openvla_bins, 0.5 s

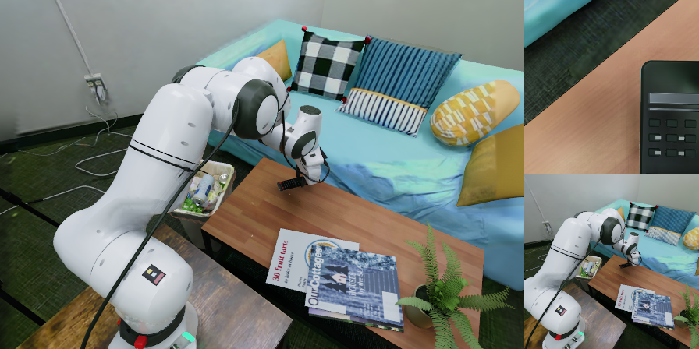R 153 26 1111, 1 69 72, 30 69 -66, 43. Camera 887, -1 -69 -73

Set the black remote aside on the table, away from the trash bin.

157 135 119 128 146 146 113
